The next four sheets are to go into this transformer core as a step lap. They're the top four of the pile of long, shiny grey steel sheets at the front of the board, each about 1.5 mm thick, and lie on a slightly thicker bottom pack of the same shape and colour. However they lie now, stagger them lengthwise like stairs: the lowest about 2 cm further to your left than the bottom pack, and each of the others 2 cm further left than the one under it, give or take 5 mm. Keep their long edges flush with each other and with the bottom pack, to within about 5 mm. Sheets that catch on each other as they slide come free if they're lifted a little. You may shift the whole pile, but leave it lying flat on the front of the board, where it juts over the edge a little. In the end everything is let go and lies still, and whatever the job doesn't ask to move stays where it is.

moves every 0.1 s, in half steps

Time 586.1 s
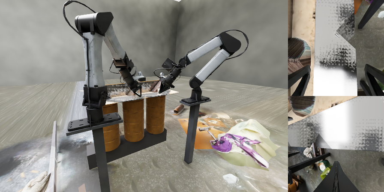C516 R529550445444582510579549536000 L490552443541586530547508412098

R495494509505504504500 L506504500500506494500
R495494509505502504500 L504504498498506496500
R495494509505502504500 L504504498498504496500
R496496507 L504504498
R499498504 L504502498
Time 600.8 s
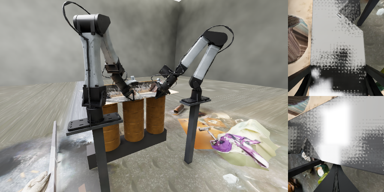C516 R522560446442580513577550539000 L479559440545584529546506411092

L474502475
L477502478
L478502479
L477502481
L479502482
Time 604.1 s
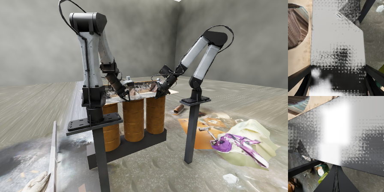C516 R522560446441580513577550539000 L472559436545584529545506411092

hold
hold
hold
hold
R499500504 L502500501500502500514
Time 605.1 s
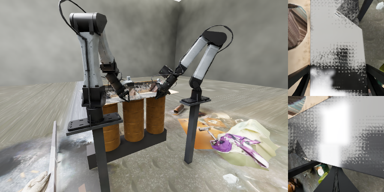C516 R523561446442581513578550538000 L472559436544585528542507410097

R493494505 L504496501498490496500
R493494505 L504496501500490494500
R493494505 L504496501500490494500
R495494503 L504496498500492494500
R493494502 L504496498500494497500
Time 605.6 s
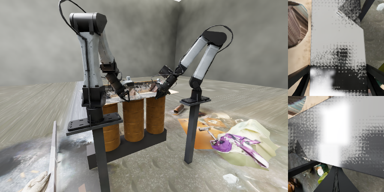C516 R523561446442581513578550538000 L472559436544585528545506411097

R493494502 L504496498
R495494503 L503496500
R495496503
R496496502 L500498503
R497498500 L499498504
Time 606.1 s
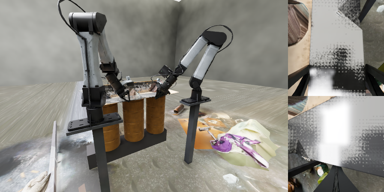C516 R522560447442581513578550539000 L472559436544585528547505412097

R497498500 L502498504
L502498504
R497498500
hold
R497498500
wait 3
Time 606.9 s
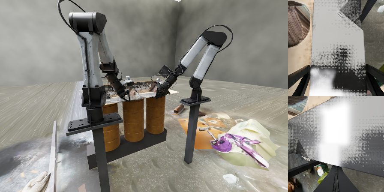C516 R522560447442581513578550539000 L472558436544585529547506412097

L500500500500500500483
L500500500500500500483
R497498503 L500500500500500500489
L500500500500500500490
L500500500500500500490
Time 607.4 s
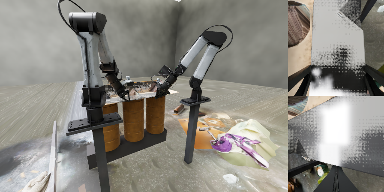C516 R522560447442580513578550539000 L472558436544585529547506412092

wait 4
L506500502
L512500508
L518500510
L521500512
L521500512
L522500514
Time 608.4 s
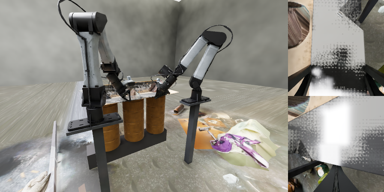C516 R522560447441580513577550539000 L473558437543585529548506413092

L524500518
L523500517501504498490
L520500517501506498490
L518500516503506497490
L518500516503506497490
L517500514503506497490
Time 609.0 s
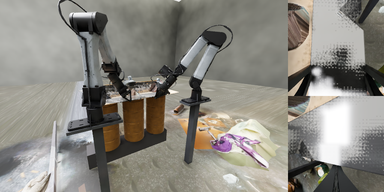C516 R522560447441580513577550539000 L474558437542586530549506413092

L517500514503506497490
L515500513503506497490
L511500509
L509500508
L508500506
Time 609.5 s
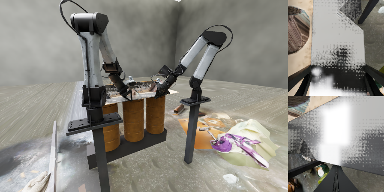C516 R521560447441580513577550539000 L475558438543585529548506412092

L506500505
L505500504
L505500504
L503500503
L503500503
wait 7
L506500502
L510500503
L513500506
L516500506
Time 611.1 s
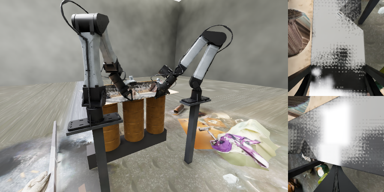C516 R522560447441580513577550539000 L476558439544585529547506412092

L516500506
L513500506
L510500503
L507500504
L506500502
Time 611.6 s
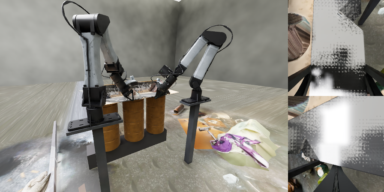C516 R522560447442580513578550539000 L478558440544585529546506412092

L504500501
hold
hold
hold
L502500501498500499514
L499500502498500499508
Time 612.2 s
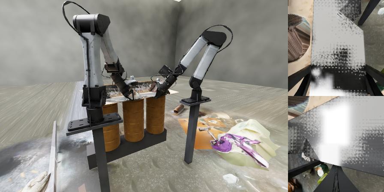C516 R522560447442580513578550539000 L479559441545584529546506411095

L499500502498500499506
L487498500
L484496497497494503500
L484496494497494503500
L482496493496494505500
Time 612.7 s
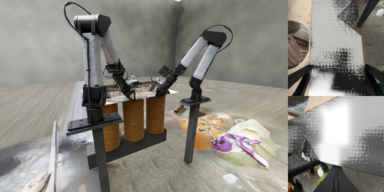C516 R522560447442580513578550539000 L481558441546584529544507410097

L481496494496494505500
L481496494496492505500
L480496493496492505500
L478496495496492505500
L478498495496492505500
L481498494496494505500
L485496493497496503500
L488496495
L491498495
